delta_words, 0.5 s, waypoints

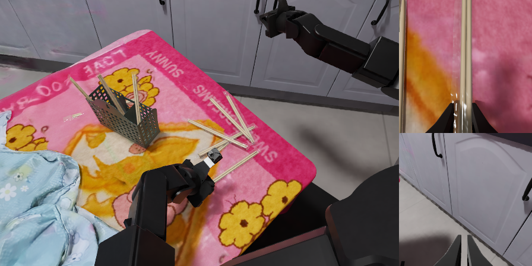R 205 586 862, -50 36 79, 84 0 54, 5. L 24 725 348, 51 77 39, 60 1 -80, 15. Camera 739, 0 82 57, 100 0 0

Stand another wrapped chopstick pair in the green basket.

R right 0 open 1 L down 5 near 3 tipnear 1 close 15
